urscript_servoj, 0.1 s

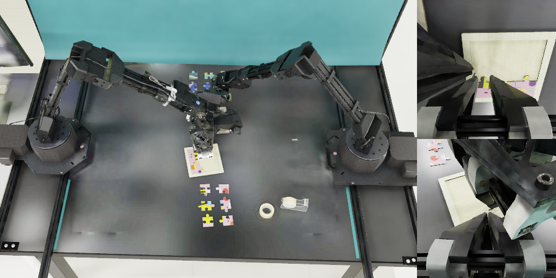R joints -28 50 -6 -117 -84 45, 41 10 15, -89 21 -41, 23 97 1, 0. L joints 1 29 6 0 54 -10, 15 19 23, 0 -1 -100, -98 -20 0, 13. Camera -773 -23 1254, 56 1 -83, 3 -100 0
servoj([-0.4918, 0.8641, -0.1117, -2.0382, -1.4579, 0.7825]) # right
rq_move(255) # right
servoj([0.0249, 0.5031, 0.1042, 0.0063, 0.9507, -0.1756]) # left
rq_move(199) # left

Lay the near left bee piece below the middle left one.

servoj([-0.4948, 0.8707, -0.1051, -2.0574, -1.4415, 0.7906]) # right
servoj([0.0276, 0.5213, 0.1074, 0.0059, 0.9494, -0.1746]) # left
rq_move(202) # left
